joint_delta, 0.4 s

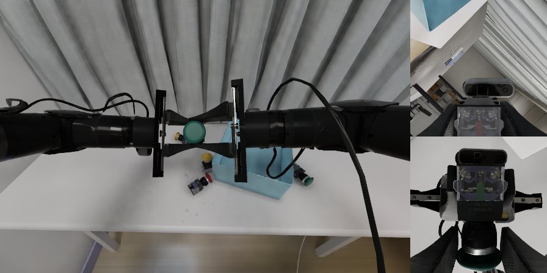R joints 17 93 -60 93 61 18, 302 3 305, 16 97 -19, -71 -2 -71, 36. L joints -14 100 -62 -93 64 -16, 336 10 272, 17 -96 -21, 72 -2 70, 34. Camera 88 -8 486, 75 0 -66, -1 -100 0

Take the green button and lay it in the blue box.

R498503498500502498513 L499500500501501495466
